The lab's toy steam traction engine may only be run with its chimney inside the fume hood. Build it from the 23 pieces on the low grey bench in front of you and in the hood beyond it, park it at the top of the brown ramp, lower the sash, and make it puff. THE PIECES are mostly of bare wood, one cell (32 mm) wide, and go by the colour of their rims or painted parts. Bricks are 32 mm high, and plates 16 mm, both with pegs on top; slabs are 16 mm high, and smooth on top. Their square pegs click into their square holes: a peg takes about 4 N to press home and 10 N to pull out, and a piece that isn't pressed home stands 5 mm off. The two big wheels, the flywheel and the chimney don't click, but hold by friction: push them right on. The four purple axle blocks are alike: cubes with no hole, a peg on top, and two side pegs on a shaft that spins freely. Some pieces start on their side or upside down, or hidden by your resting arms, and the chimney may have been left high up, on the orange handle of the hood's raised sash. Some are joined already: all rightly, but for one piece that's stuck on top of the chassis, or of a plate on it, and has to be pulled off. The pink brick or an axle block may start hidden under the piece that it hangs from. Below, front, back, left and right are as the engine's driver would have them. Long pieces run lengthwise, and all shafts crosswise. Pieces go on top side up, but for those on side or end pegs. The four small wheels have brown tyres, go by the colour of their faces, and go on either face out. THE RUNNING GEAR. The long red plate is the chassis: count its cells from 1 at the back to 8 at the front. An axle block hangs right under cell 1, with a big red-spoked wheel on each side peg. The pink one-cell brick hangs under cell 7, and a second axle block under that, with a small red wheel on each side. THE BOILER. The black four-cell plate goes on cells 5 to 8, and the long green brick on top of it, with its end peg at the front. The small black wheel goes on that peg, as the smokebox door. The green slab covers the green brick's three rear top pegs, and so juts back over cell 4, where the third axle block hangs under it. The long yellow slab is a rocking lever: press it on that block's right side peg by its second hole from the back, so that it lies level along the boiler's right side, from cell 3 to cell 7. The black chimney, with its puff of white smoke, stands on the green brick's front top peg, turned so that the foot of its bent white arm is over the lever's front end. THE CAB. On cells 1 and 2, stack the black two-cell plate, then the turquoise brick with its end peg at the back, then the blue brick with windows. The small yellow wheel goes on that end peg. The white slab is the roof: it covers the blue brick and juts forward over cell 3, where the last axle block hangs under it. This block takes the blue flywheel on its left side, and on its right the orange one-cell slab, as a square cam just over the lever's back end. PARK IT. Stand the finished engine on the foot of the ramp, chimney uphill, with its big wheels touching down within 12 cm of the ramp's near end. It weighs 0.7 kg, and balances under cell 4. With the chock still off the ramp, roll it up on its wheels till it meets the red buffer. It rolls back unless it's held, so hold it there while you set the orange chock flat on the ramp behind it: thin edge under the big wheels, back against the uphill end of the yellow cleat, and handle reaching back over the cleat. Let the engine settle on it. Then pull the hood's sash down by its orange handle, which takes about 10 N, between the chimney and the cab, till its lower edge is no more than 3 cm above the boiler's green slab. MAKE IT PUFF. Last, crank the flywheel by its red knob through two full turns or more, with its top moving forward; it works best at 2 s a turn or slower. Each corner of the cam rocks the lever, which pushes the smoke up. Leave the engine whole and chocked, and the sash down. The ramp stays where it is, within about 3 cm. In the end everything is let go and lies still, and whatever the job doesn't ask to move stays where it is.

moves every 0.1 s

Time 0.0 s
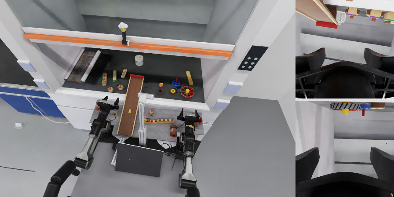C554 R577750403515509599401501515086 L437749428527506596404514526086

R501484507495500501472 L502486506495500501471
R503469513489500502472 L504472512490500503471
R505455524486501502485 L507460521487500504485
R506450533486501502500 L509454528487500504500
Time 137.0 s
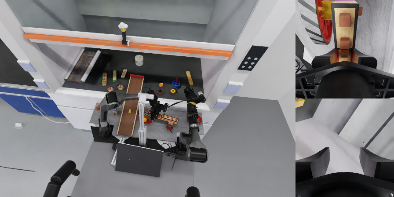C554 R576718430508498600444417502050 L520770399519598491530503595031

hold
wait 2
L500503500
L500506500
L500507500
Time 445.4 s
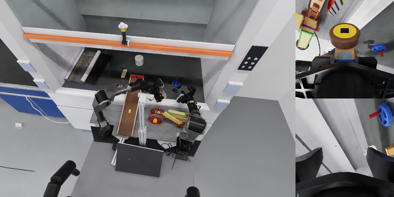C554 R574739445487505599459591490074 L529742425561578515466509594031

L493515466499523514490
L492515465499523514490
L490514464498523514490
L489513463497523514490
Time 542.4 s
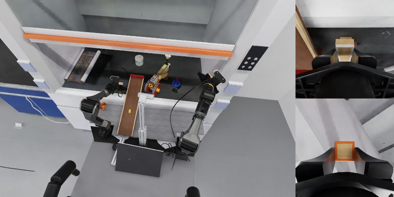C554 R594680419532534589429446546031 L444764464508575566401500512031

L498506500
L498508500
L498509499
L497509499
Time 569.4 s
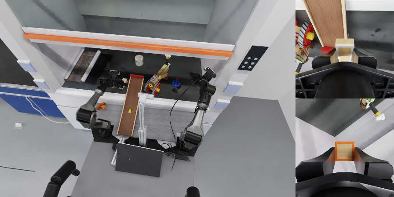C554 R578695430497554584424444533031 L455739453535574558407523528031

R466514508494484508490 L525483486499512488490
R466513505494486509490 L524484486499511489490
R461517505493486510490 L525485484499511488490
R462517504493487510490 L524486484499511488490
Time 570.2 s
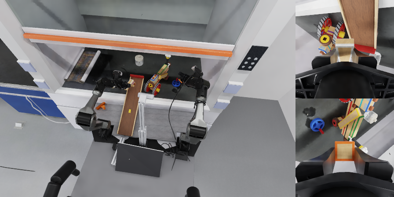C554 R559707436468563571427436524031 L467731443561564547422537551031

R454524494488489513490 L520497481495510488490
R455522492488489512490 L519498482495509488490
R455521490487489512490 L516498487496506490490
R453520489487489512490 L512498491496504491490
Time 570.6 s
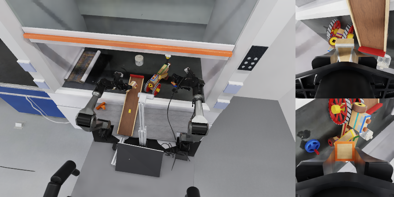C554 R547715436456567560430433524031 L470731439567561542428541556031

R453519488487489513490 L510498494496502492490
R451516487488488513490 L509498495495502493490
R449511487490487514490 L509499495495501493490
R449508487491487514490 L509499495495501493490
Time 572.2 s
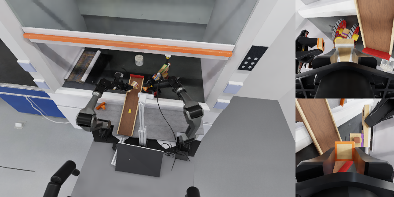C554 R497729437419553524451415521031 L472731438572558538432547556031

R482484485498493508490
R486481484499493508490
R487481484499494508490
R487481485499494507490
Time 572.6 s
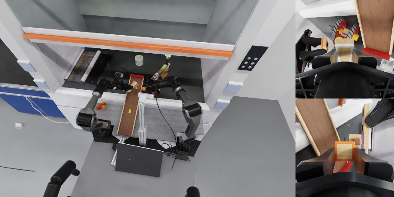C554 R495731439418552524452415521031 L472731438572558538432547556031

R486482485499494507490
R486483485499494507490
R489482484499494507490
R491480483499494507490
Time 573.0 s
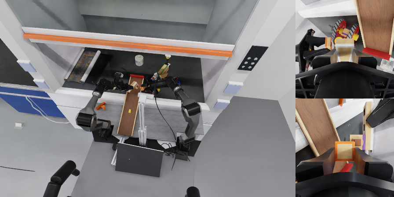C554 R493732440418552524452415521031 L472731438572558538432547556031

R492478481499494507490
R492477481499494507490
R492477481499494507490
R493478480499494507490
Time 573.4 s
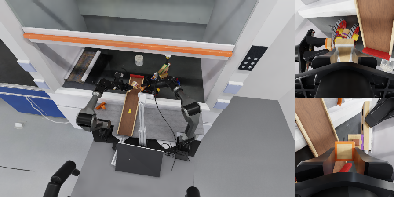C554 R493731440417551524453414521031 L472731438572558538432547556031

R494481481499494506490
R496485484499494504490
R497491489499496502490
R499496494
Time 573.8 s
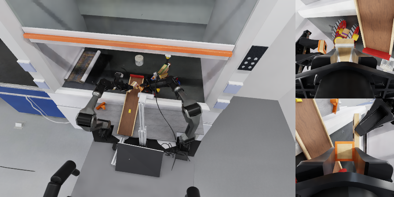C554 R491727436414548519456412519031 L472731438572558538432547556031

R500499498
hold
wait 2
R493496501500500500490
R486492502501500500490
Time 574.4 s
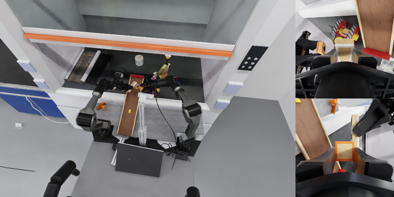C554 R490725435413546519457412518031 L472731438572558538432547556031

R488494502
R494501503
R497508508500502498490
R497511511500502498490
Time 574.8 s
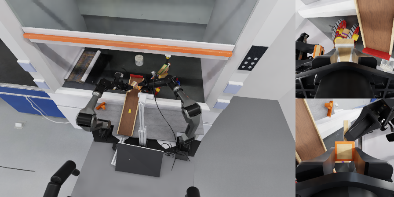C554 R487723434413545518457411517031 L472731438572558538432547556031

R498512512500502498490
R499512512500502498490
R500512512501502498490
R500511512
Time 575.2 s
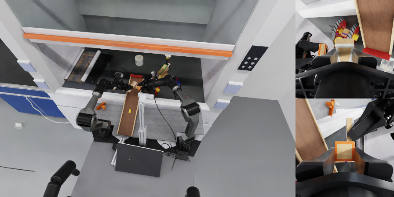C554 R487725436413546518457412518031 L472731438572558538432547556031

R501511512
R501511512
R501509511
R502507509
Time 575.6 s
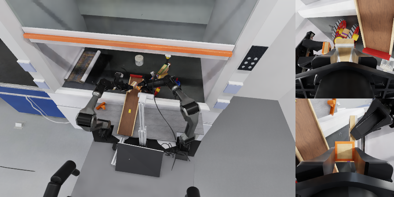C554 R486727437413547517456412517031 L472731438572558538432547556031

R502505508
R502505508
R502505508
R502504508
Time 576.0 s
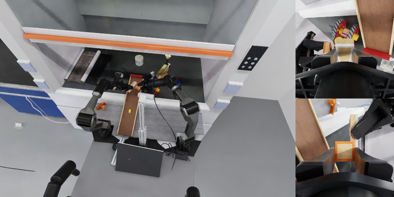C554 R486728437413547518456412517031 L472731438572558538432547556031

R502504506
R502502504
R501501502
hold
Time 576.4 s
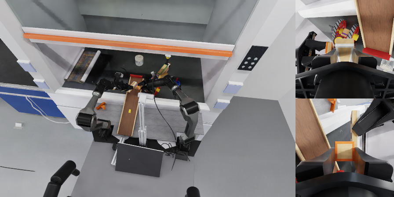C554 R487728439414547519456412518031 L472731438572558538432547556031

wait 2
R500501501
R501502502
R501502502
R500501501
R500501501
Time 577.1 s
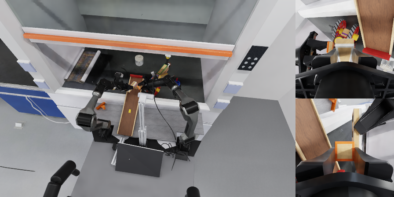C554 R487729439414547519456412518031 L472731438572558538432547556031

hold
R500501501
R499501501
hold
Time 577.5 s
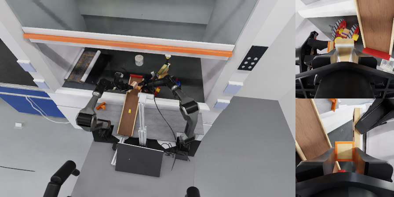C554 R487730440414547519456412518031 L472731438572558538432547556031

R499501501
hold
R498501501
R498501502
R497501502
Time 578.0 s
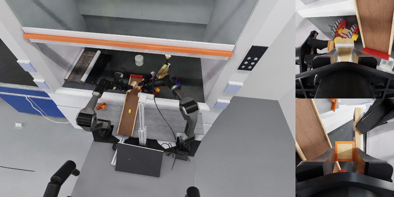C554 R487730440414547519456412518031 L472731438571558539431547555031

R497501502
R497501502
R497501502
R497501501 L501499499
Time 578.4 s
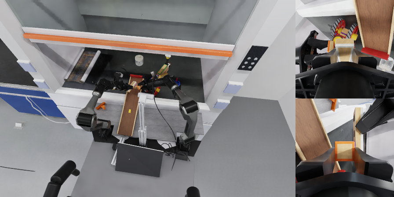C554 R487730441414547519456412518031 L472731439571558539431547555031

R497501501 L502499498
R497501501 L502499498
R497501501 L501499499
R497500500 L501499498
R498500500 L502499498
L502499498
L502499498
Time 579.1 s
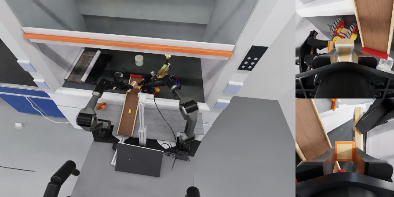C554 R486730441414547519456412518031 L471731439571559540431547555031

L502499498
L501499498
L501499498
hold
hold
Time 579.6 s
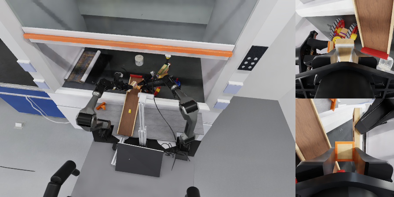C554 R486730441414547520456412517031 L471731439571559540431547555031

hold
hold
R500503502499501499490 L503498497500501499490
R500504503 L505496494499502498490
R499503502501500498490 L505496495
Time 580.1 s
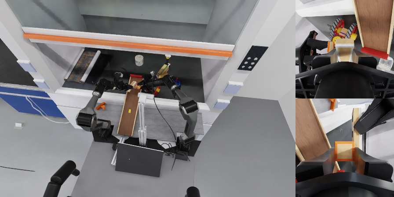C554 R486730441414547519456412518031 L471731439571559540431547555031

R499503502503499497490 L505496495
R499503501503499496490 L505496495
R499504501503499496490 L504496495
R501506502500501498490 L504497495
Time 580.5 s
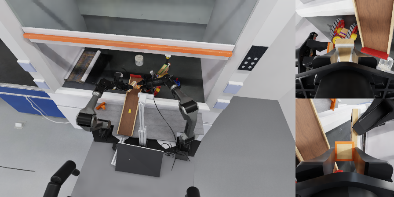C554 R485729441414548520455412515031 L471731439571559540431547555031

R502507503497502501490 L504497495
R504508504495504502490 L504496495
R505510504493505504490 L504497495
R505510504495504502490 L504497496
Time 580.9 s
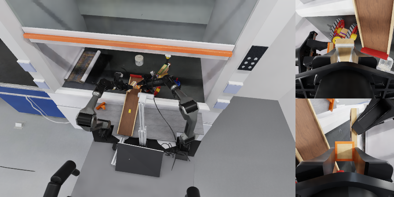C554 R485729441413546519458411520031 L471731439571559540431547554031

R505510504498502500490 L504497496
R503507503501500497490 L504497496
R502506502503499496490 L504497496
R501506502503499496490 L504497496
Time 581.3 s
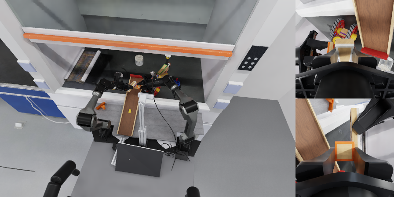C554 R486729441413546519458411520031 L472731439571559539431547554031

R501505503502500497490 L504497496
R502505503502500497490 L504497496
R502506503 L504497496
R502506503 L503497496
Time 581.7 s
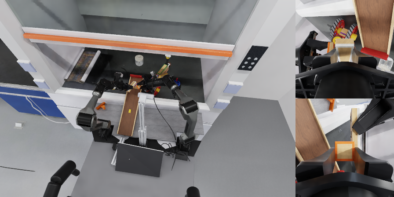C554 R485729441413546519457412519031 L472731439571559539431547554031

R502506503 L503497496
R502506503 L504497496
R502506503 L504497496
R502506503 L504497496
R502506503 L503497496
R502506503 L504497496
R502505503 L504497496
R502506503 L503497496
R502506503 L503497496
R502506503 L504497496
R499509506500501498490 L507494492500503497490
R496513509499502499490 L510490488499505496490
R497518512498503498490 L516485481499508494490
R497524514498504497490 L521480474498511491490
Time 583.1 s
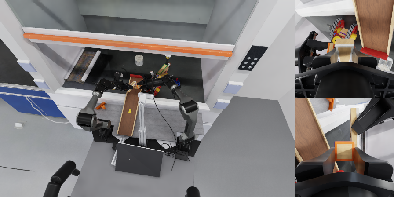C554 R485729441413546519457411519031 L471731439571559540430547554031

R497524513498503497490 L521481474498511492490
R498523513498503497490 L520482474498511492490
R498517509499502498490 L514488482499508495490
R498513506 L510492488500506497490
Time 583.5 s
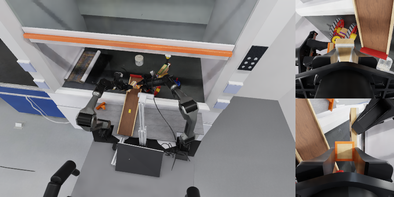C554 R485729441413546519457411518031 L471731439570559540430547554031

R499511505499501499490 L507495491500504498490
R499508503 L504497494500503499490
R499506502499500499490 L502499497500502500490
R499505501 L500500499501501501490
R499504501500500500490 L499501501501500501490
R499503500 L497502502501499502490
R499502499 L496504504
R499501498500499500490 L494505506501498503490
R500499498 L493506508501497503490
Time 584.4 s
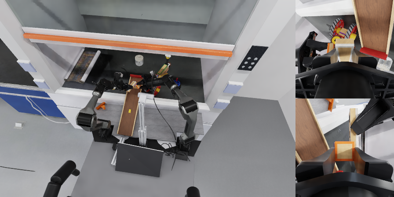C554 R485729441413546519457411518031 L471731439570559540430547554031

L493505508501497503490
L493505507501497503490
L493505507501497503490
L493505507501497503490
L493505507501497503490
L493505508501497503490
L494504507501497502490
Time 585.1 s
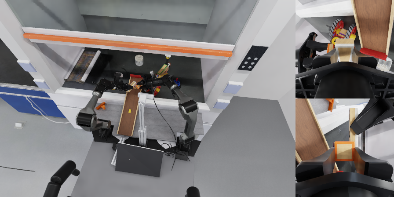C554 R485729441413546519457411519031 L471732439570560540430546554031

L494503507501497502490
R500499498 L495503506501497501490
R500499498 L495503506
R500499498 L496502506
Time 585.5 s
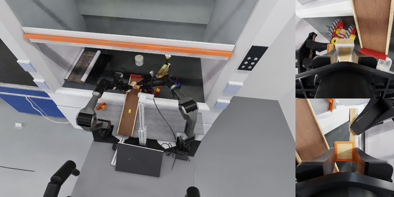C554 R485729441413546519457412519031 L471732439569560540429546554031

R500499498 L496502505
R500499498 L497502504
L498502502
L499502501
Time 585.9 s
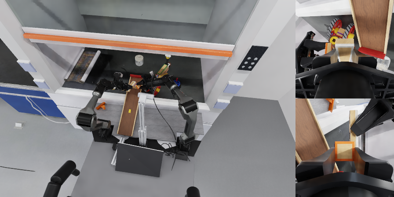C554 R484729441413546519457412519031 L470732440569560541428545553031

hold
hold
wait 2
R503500498501499501490
R506500498501498502490
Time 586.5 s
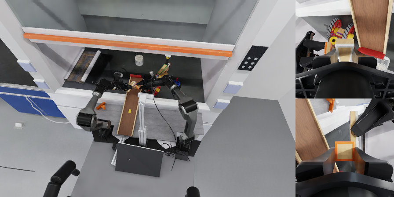C554 R484730441413545518457411518031 L470732440568560542428545553031

R507499499
R509497499
R510497498
R510497497
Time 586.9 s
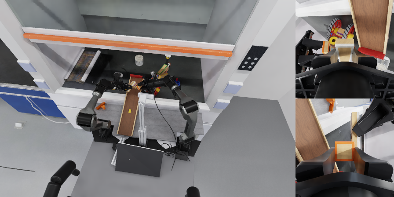C554 R486730440412544518458411517031 L470732440568560542428545553031

R510497497
R509498497
R507498499
R505499500
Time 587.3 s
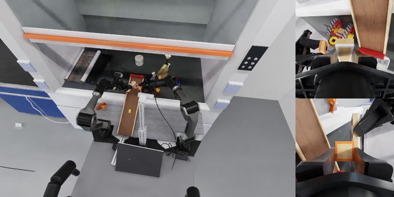C554 R488729439412544518458411516031 L470732440568560542428545553031

R503499501
R503499501
R503499501
R503499501
R502499500
hold
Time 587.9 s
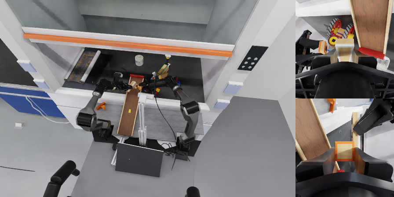C554 R489729439412544518459411517031 L470732440568560542428545553031

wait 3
R497499502505497496490
R494497504509495493490
R492497505511493491490
R493502503507495492490
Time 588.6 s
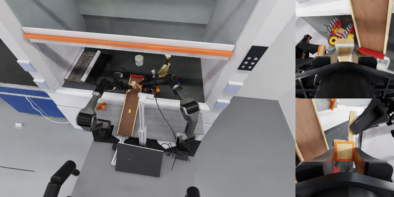C554 R488726440413546518454411507031 L470732440568560542428545553031

R495506502504496494490
R496507502502498496490
R496507505502499497490
R495508506
